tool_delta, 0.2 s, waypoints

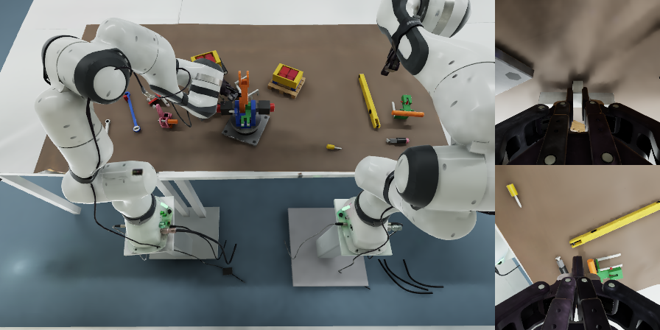R 435 709 660, -1 100 0, 37 0 93, 0. L -61 959 782, 56 76 33, -52 1 85, 12. Camera 982, -2 91 42, 100 2 0

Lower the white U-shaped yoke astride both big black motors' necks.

R500500500 L472496457504506513488
